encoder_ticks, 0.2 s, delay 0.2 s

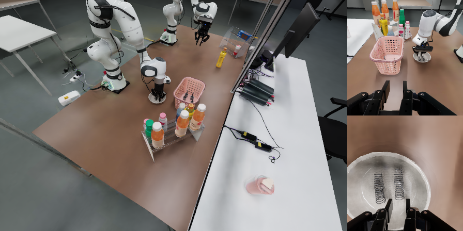R joints -6 14 9 -150 -36 161 -56, 415 -495 26, 1 -17 -99, 100 7 0, 28. L joints -26 16 -14 -106 -69 142 100, 532 -8 345, 6 -83 -56, -100 -8 1, 28. Camera 844 -1156 876, -22 55 -81, 88 46 7
1981,2209,2147,338,1635,3878,1411,28,1749,2235,1886,839,1263,3663,3180,28

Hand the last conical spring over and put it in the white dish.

1987,2204,2144,336,1634,3875,1415,27,1749,2235,1886,839,1263,3663,3180,29
